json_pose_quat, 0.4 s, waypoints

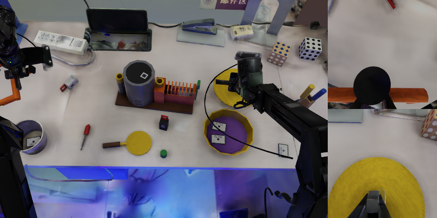R 507 -259 70, 68 -11 -72, -15 -99 2, 12. L 492 424 139, 16 20 -97, -94 -27 -21, 19. Camera -11 8 840, 47 -2 -88, -2 -100 1
{"right": {"position": [0.507, -0.259, 0.070], "rotation": [0.035, 0.925, -0.065, 0.371], "gripper": 0.012}, "left": {"position": [0.492, 0.424, 0.139], "rotation": [0.131, -0.797, 0.590, -0.004], "gripper": 0.019}}

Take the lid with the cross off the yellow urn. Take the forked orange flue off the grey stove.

{"right": {"position": [0.510, -0.257, 0.064], "rotation": [0.031, 0.922, -0.066, 0.380], "gripper": 0.000}, "left": {"position": [0.489, 0.473, 0.100], "rotation": [0.148, -0.746, 0.645, 0.079], "gripper": 0.000}}
